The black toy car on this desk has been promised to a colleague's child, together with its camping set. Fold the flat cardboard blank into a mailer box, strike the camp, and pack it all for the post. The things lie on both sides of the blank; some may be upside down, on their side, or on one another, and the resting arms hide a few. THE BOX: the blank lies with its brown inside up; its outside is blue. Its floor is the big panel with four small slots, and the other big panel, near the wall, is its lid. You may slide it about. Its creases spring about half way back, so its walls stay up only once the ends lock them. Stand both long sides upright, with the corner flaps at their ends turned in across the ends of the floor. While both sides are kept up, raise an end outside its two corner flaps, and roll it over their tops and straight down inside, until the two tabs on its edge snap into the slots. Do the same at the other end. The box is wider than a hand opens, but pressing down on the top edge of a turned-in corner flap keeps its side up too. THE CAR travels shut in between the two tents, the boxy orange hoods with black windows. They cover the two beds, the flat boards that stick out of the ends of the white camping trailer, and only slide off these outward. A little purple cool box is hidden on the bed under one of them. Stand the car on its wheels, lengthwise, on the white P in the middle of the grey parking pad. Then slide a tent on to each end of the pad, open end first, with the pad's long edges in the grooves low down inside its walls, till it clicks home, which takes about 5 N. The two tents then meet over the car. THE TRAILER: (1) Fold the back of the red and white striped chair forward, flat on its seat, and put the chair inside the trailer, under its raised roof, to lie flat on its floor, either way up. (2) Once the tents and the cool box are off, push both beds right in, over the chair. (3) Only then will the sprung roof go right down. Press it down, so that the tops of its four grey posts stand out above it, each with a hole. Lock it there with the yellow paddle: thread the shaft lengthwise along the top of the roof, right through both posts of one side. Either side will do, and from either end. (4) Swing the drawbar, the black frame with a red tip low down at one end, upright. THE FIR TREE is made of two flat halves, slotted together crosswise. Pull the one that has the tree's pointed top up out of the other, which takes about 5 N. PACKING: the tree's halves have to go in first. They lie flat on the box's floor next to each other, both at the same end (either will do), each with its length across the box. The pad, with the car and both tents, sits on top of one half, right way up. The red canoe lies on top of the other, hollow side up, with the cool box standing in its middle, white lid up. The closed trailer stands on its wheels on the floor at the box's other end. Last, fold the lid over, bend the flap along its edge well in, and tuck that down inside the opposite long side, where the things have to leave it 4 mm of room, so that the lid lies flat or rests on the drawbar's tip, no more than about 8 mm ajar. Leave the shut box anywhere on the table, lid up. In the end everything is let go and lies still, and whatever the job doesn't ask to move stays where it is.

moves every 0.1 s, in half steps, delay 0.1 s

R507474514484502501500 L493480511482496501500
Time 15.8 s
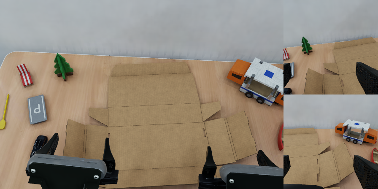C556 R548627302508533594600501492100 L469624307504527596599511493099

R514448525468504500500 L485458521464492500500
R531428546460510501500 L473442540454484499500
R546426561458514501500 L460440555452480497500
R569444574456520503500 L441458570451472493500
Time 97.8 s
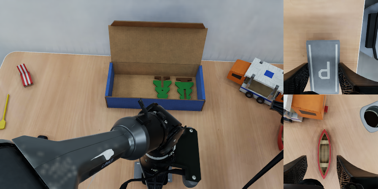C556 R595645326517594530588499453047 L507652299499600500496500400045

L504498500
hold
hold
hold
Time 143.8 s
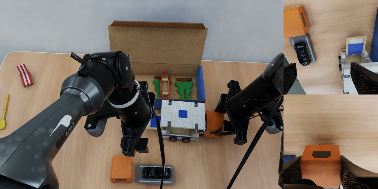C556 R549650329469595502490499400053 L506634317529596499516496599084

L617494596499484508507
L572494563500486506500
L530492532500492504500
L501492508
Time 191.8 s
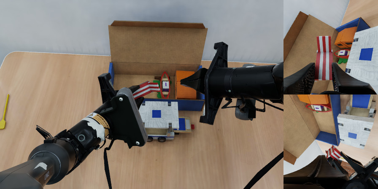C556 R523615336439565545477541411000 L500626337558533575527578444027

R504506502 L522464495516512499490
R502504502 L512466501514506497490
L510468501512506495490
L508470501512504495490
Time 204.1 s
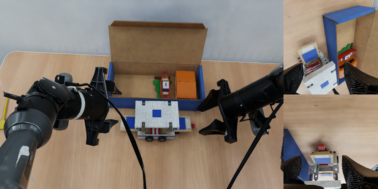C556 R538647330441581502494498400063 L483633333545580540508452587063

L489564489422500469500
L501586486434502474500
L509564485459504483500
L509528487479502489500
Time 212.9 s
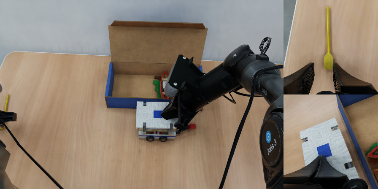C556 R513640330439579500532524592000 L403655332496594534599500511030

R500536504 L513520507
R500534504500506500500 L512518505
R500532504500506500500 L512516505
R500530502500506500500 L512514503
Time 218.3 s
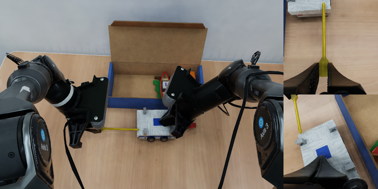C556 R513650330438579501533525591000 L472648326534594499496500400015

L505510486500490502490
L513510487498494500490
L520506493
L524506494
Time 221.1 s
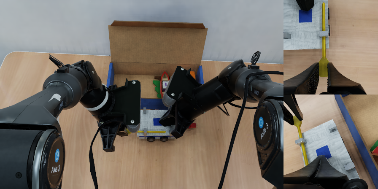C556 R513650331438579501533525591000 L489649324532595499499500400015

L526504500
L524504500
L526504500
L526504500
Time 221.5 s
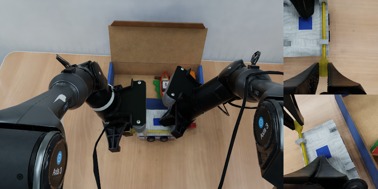C556 R513650331438579501533525591000 L493649324532595500499500400015

L500500500500500500490
L500500500
hold
hold
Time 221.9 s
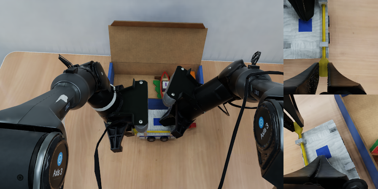C556 R513650331438579502534525591000 L493649324532595500500500400015

L506500502
L510502501
L514502503
L518500503
L520502503
L524502502
L522502503
L516502503
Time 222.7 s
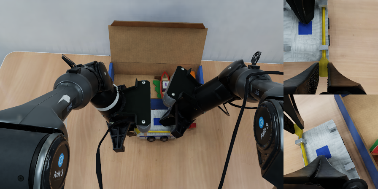C556 R513650331438578502534525591000 L495649324531595500500500400015

L514502503
L512502501
L512502503
L512502503
L510502501
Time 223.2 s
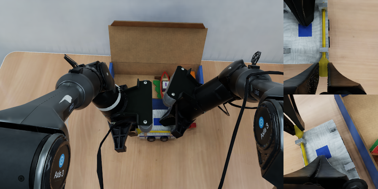C556 R513650331438578502534525591000 L496649324531595500499500400015

L506502502
L504502500
hold
hold
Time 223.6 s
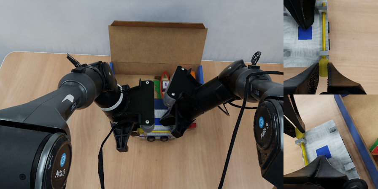C556 R513650331438578502534525591000 L497649324531595500499500400015

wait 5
R500500498
hold
hold
hold
hold
R508484499
R516466501
R518460501492512499500
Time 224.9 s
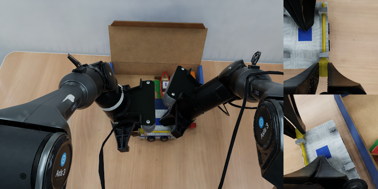C556 R513650331438579501534525591000 L497649324532595500499500400015

R522458503486522501500
R521460509470544504514 L500500500500500500514
R523466510458562505510 L500500498500500500513
R525470510450572505506 L498500500500500500509
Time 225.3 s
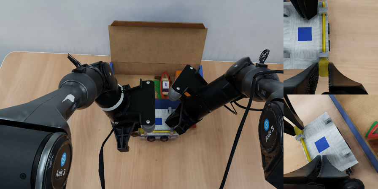C556 R517648330440580501545533583004 L497649324532595500499500400017

R525474510448574505500
R525476510448572505507 L494484498
R525478510450572505507 L488470497
R525480510448572505500 L486456497498500500500
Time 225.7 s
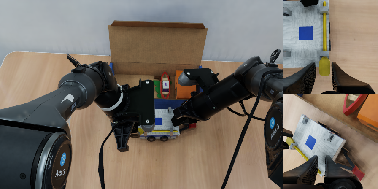C556 R521648330441581502573552544013 L497649324532595500500500400026

R525482508448572505500 L488450499
R527482510442580508508 L494462500498494502510
R531484510438586508508 L498476500498490502510
R537484510428600507500 L500484502496478500505
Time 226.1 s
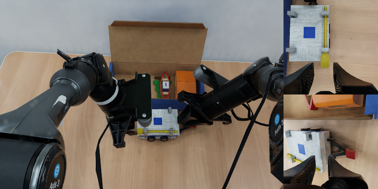C556 R527649331441581502580558484022 L495643324532595500502499400033

R539486509422608507500 L504486506494470500500
R537486508422606507509 L507486508490458499510
R535486508428598507509 L509488509488448499510
R529486508438582506500 L511488511486436499505
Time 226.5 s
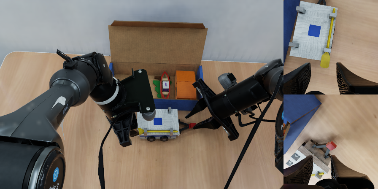C556 R532650331442581502555541427029 L495643324532595500517494402040

R527486508448572505500 L513486515484426499500
R520486507458556505507 L515488517482414499510
R515486507466546506507 L515488519480404499510
R508492505476530506500 L517488521476392498505
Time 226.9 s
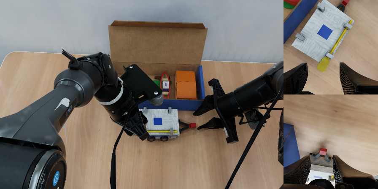C556 R537651331442581500513510401038 L497642324531595502560482422051

R504500506480518507500 L517488521474382498500
R502496506490508507500 L520488523474374496510
R503486508496504504500 L520490523472372494510
R501480508 L520492523473368490505
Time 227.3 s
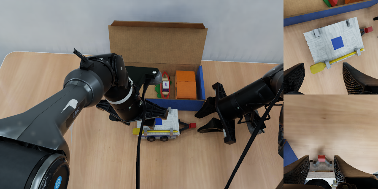C556 R538654331440580498502499400039 L500642326529596506594473480061

R501478508 L520494523475366486500
R498478506 L519496521477374486510
R498478506 L519498519479380485510
R500480506 L517500515479392487505
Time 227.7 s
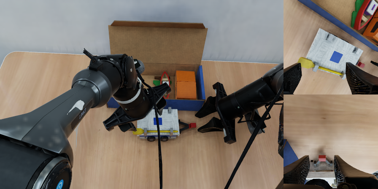C556 R538654331440580497502498400039 L504641328528595512579470553070

R500484504 L515500515481402489500
R500490504 L513500515483414491510
R498494502 L513498515487422493510
L513500515490434495505
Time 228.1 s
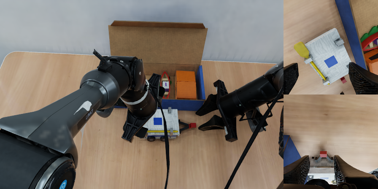C556 R538652332440580498502499400039 L505642329525596515541476588077

L511500513492444495500
L511500513494456496508
L509500513496466498508
L507508512496478500500
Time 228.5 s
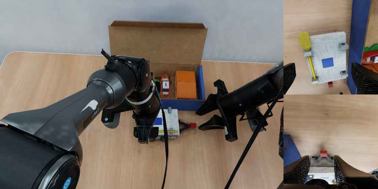C556 R538652332440580498502499400039 L507643329522596516506482598087

L505516510494488502500
L505512510496496502500
L505504510
L505498508
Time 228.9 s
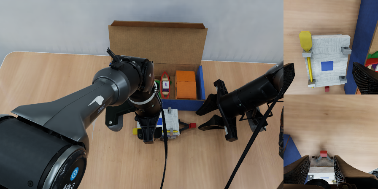C556 R538651332440580498502499400039 L507645330520597514498486599089

L505496508
L502496506
L502498504
hold
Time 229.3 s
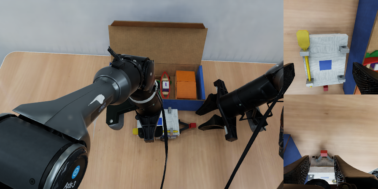C556 R538651332439580498502499400039 L508645331520597514498486599089

hold
hold
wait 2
R492510499500500504493 L502510502
R484518499501500508493 L504520504
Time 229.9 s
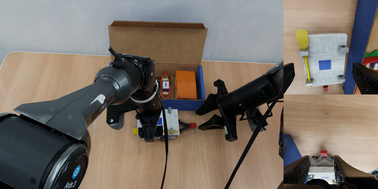C556 R538651332439579498502499400038 L508645331520597515499486599089

R486518497501498508500 L504518504
R486524495498498506493 L504520504
R488526495498500506493 L502522502502502500500
R490528495498500506500 L502522500
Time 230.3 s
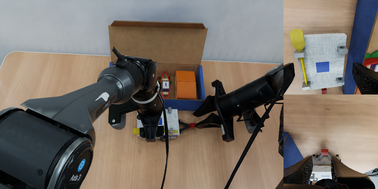C556 R536652332436577499501499400028 L509647332520597515498485599089

R490528495 L502522498
R490526495498500504500 L504522498
R492522495 L502518496
R492522497 L502518496
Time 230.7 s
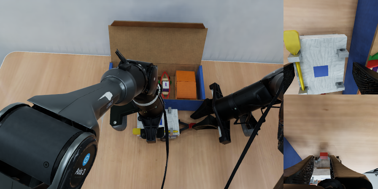C556 R535654332434575499500499400027 L509650333519597516499484599089

R492522497500498502500 L502518496
R494520494500498502483 L502514496498502500460
R498516494500498502483 L500510494498502500460
R500514494498500500492 L500506494500500500460
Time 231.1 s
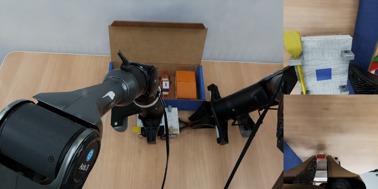C556 R534656333432574500500500400015 L509652333519597516500484599074

R497514492 L500506496500500498460
R497514492 L500506496498500498460
R499514492 L500506496500500498460
R500512494 L500504496
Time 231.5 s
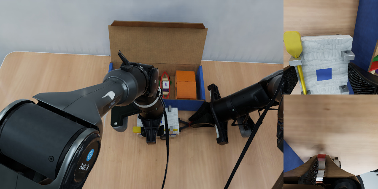C556 R534656333432574500500500400012 L509652333519597516500484599073

R500512494 L500504496
R500512494 L500502496
R500512494 L500502496
R500512494
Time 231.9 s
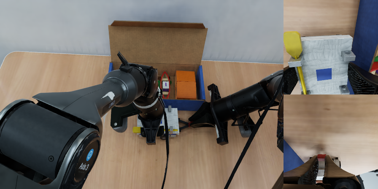C556 R534656333432573500500500400012 L509652333520597516500484599073

R500512494 L500502496
R500512494 L500502496
R500512494 L500502496
R500506494497500484500 L500502496
R498502494498500470500 L500502496
R496496496499500458500 L500502496
R496494496499500454500 L500502496
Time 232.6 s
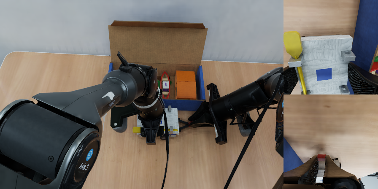C556 R534655333436577500500500400012 L509652333520597516500484599073

R496492496499500454500 L500502496
R496492496499500454500 L500502496
R494490496499502454500 L500502496
R494490496499502454500 L500502496
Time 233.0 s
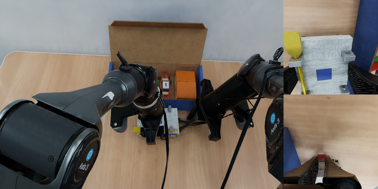C556 R533653333460592500500501400012 L509652333520597516500484599073

R492490497499502456500 L500502496
R492488497499502456500 L500502496
R494492496498500470507 L500502496
R496496496499500484507 L500502496
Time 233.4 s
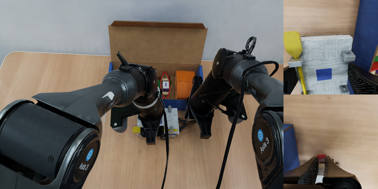C556 R531652333483599501500501400013 L509652333520597516500484599073

R500496498500500494500 L500502496
R506496500 L500502496
R508496499 L500502496
R508496499 L500502496
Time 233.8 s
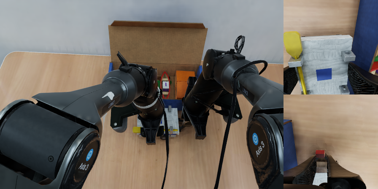C556 R530652332486599500501500400018 L509652333520597516500484599073

R518496501500502502500 L500502496
R526498500499502510500 L500502496
R532498500499500514500 L500502496
R530500500499500518500 L500502496
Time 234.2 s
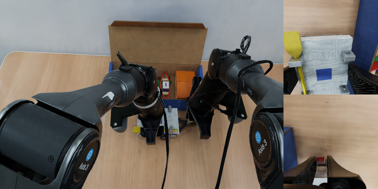C556 R533652332485599500500500400018 L509652333520597516500484599073

R516502499499498514489 L500502496
R504502498499500510489 L500502496
R496502498498500506495 L500502496
R496502498 L500502496
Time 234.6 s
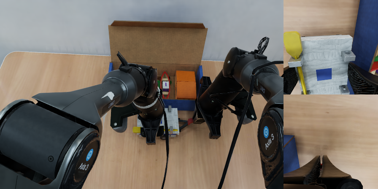C556 R536652332480598500500500400005 L509652333520597516500484599073

L500502496
hold
L500502496
R486492499500500506500 L500502496
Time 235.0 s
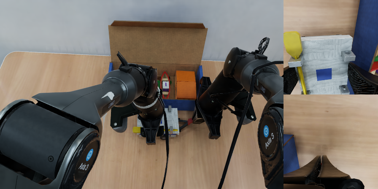C556 R536652332478598499500499400004 L509652333520597516500484599073

R472484500501498512500 L500502496
R466480498501498510500
R464478500502498506500 L500502496
R470478504 L500502496
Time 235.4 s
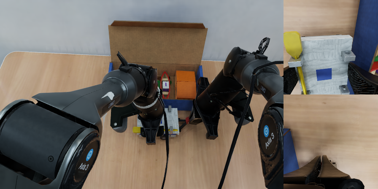C556 R533651331474597498500498400004 L509652333520597516500484599073

R474480506 L500502496
R476482508 L500502496
R479482509 L500502496
R485484509 L500502496
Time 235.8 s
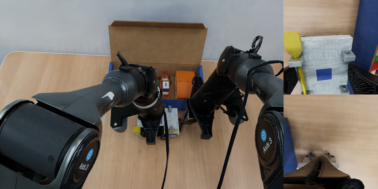C556 R530650331474596498501498400004 L509652333520597516500484599073

R483484509 L500502496
R481484509 L500502496
R483484509 L500502496
R489486511 L500502496
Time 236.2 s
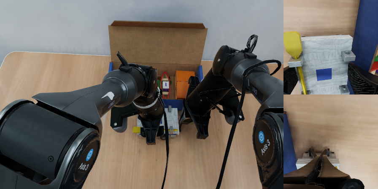C556 R527649331474596497501498400004 L509652333520597516500484599073

R493486511 L500502496
R495486510 L500502496
R495486510 L500502496
R495488510 L500502496
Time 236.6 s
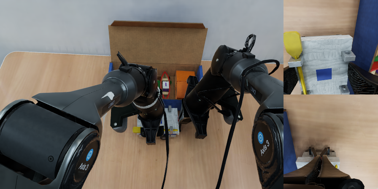C556 R527649331474596498501498400004 L509652333520597516500484599073

R497490508 L500502496
R498494504 L500502496
R500496502 L500502496
L500502496
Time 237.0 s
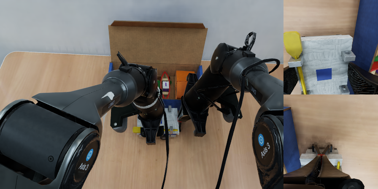C556 R526648332474596499501500400004 L509652333520597516500484599073

L500502496
L500502496
L500502496
R522486501500502506500 L498446494
R544472499499502512500 L497392492498500502490
R564460494501500510500 L490360507
R573458489504498504500 L482350527
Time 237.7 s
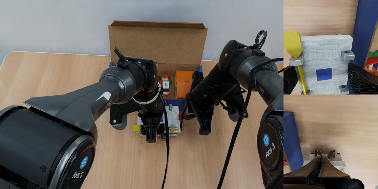C556 R530645332470595500499499400004 L509645332520597513500486599073

R579456481506498494500 L461388571508500501490
R585458476507498485500 L443426604512500499490
R561472482503498488500 L427462635514502501490
R537490487501496490500 L422482652512504501490
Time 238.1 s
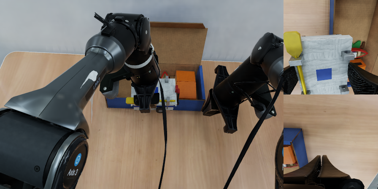C556 R541637330471596504497503400004 L504629343521596516501483599073

R516500493500496496500 L440516618502506502490
R510504495 L459544581492506501490
R510504495 L480536537490506501490
R510504495 L495512516494502500490
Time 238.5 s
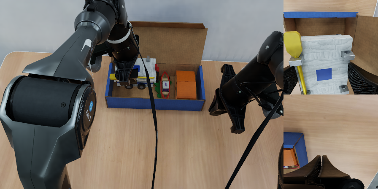C556 R543636330473596505497504400004 L494636362520597515503484599073

R508504495 L501486508
R506504496 L501474508
R502502496 L500476506
L498478506
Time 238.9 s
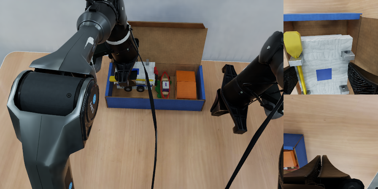C556 R545636329474596504499504400004 L494638363520597512504487599073

L498480504
L498484504
L498488502
L498492500
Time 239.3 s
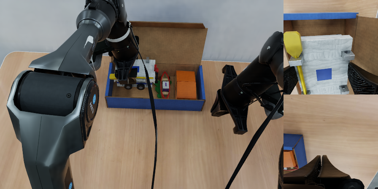C556 R545636329474596504499504400004 L494636363520597513504486599073

L498496500
hold
hold
hold
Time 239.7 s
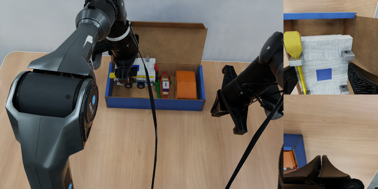C556 R545636329474596504499504400004 L494635364521597514504485599073

L500520502
L500538502502500500490
L500554500
L500558502
L502550504
L504546504
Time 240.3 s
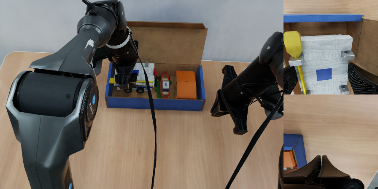C556 R545636329474596504499504400004 L494641363520597514503485599073

L506542502
L506538500
L506536500
L508534497
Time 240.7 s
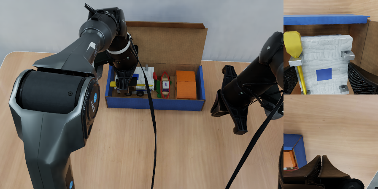C556 R545636329474596504499504400004 L494645364520597515503484599073

L508534497
L506534498
L508530497
L506524498
